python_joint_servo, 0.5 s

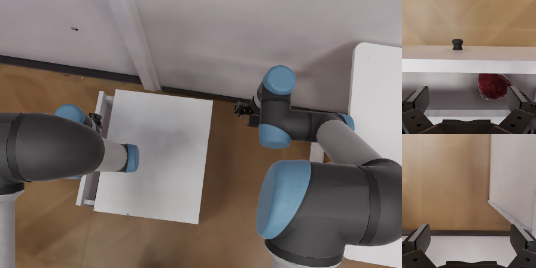R joints -176 -24 82 -145 -86 182, 669 -47 -165, -6 7 -100, -4 100 7, 85. L joints -172 -16 99 -173 -90 -84, 534 460 -270, 0 0 -100, 100 4 0, 85. Camera 320 69 989, 23 4 -97, 16 -99 0
right.servo_j([-3.069, -0.412, 1.432, -2.537, -1.503, 3.170])
right.gripper.move(0.085)
left.servo_j([-3.006, -0.277, 1.725, -3.020, -1.569, -1.469])
left.gripper.move(0.085)

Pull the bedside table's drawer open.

left.servo_j([-3.006, -0.210, 1.678, -3.036, -1.569, -1.470])
